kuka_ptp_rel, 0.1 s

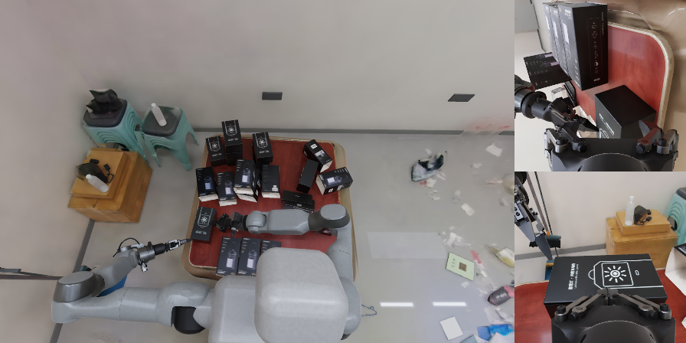R joints 8 77 -83 88 71 -10 2, 380 283 78, 9 80 -59, 99 -12 0, 0. L joints 39 2 55 -86 70 -10 -60, 282 374 93, 42 -80 -43, 4 49 -87, 89. Camera 10 46 1368, 48 0 -88, 5 -100 2

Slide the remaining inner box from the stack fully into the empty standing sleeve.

R: PTP_REL {A1 -0.01, A2 -0.29, A3 -0.26, A4 0.14, A5 -0.03, A6 0.04, A7 0.03}
L: GRIP(89.4)
